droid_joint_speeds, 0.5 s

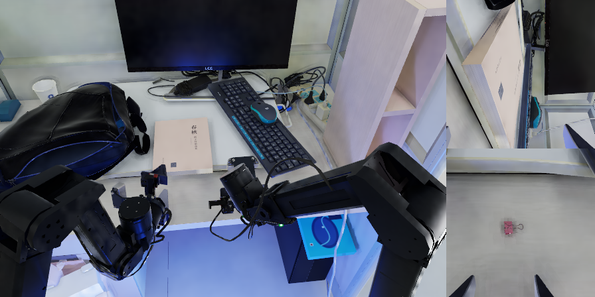R joints 39 100 47 3 26 27, 372 -119 67, 72 1 -69, 1 -100 -1, 45. L joints -36 122 38 79 -20 -88, 419 73 98, 96 -26 -12, 10 -8 99, 88. Camera -138 -10 735, 72 -9 -69, -12 -99 0

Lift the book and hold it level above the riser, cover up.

[-0.01, 0.09, 0.07, -0.02, 0.00, -0.01, 0.50, 0.02, 0.06, 0.09, -0.01, 0.03, -0.10, 0.00]
